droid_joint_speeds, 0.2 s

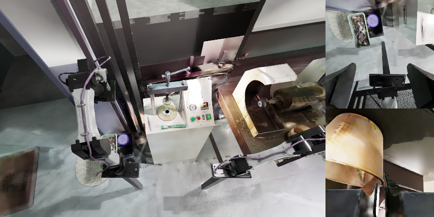R joints -79 138 116 -68 -18 61, 171 -736 32, 31 5 -95, -63 76 -16, 7. L joints 11 85 110 -88 5 9, 272 356 302, 46 1 -89, 2 -100 0, 87. Camera -193 48 959, 53 2 -84, 1 -100 -2

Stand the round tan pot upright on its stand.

[0.00, -0.01, -0.01, 0.01, -0.04, 0.00, 0.65, 0.00, 0.00, 0.00, 0.00, 0.00, 0.00, 0.00]
